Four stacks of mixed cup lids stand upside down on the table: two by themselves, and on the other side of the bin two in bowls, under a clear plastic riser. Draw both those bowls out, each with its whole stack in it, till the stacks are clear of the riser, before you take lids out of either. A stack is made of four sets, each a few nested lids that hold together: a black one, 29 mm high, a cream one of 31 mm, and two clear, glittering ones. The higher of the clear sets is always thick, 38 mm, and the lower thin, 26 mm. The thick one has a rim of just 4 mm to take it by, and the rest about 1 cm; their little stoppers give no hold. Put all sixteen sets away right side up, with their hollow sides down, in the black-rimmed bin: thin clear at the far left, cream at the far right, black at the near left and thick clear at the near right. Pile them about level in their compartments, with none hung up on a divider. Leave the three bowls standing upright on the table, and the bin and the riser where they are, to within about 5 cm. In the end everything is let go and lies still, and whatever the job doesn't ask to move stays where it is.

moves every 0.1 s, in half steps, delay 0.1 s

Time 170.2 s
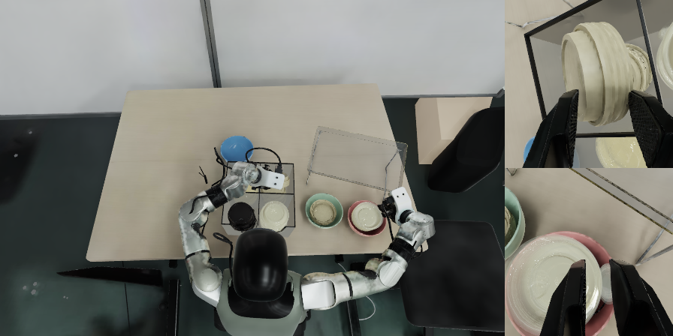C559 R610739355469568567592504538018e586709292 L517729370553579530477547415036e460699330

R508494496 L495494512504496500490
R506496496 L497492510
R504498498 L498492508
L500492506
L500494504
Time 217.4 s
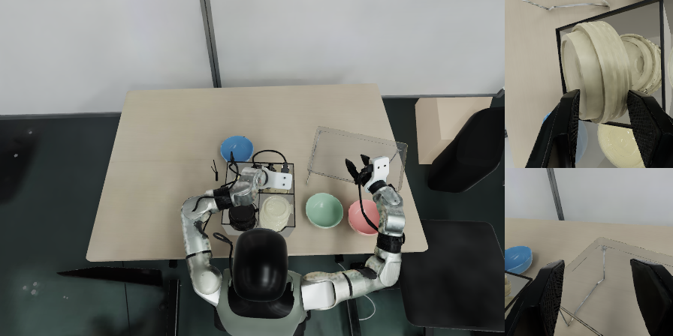C559 R580700377463515592593512535050e586709293 L519722370543576548489557419034e463692329

hold
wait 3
L502530502
L504560504502500502490
L506566502
L506548500
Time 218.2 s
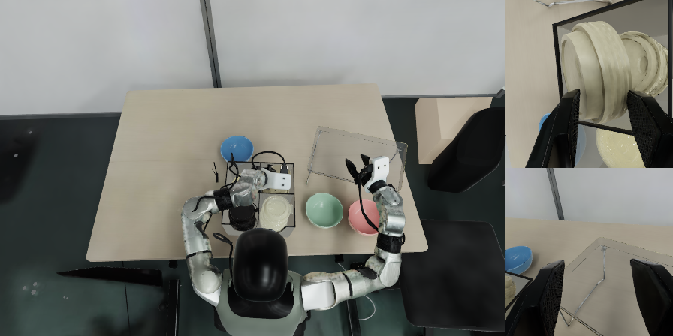C559 R580700377463515592593512535050e586709293 L519727371543576549491558419034e463695330

L504534500
L504522500
L504514500
L502506502498502502514
L500504504498500502505
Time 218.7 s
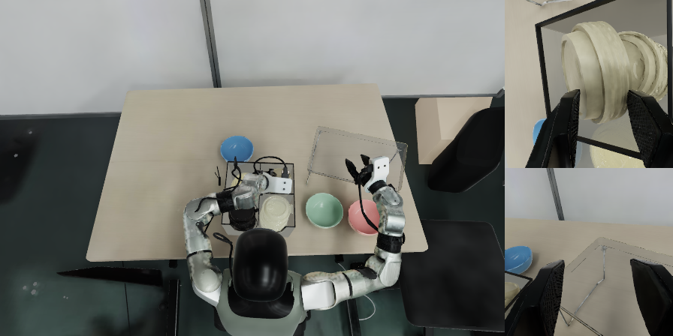C559 R580700377463515592593512535050e586709293 L520732372543575550490559420035e464698330

L500504502498500502510
L502504498
L493492490
L487480483
L489470479489496489500
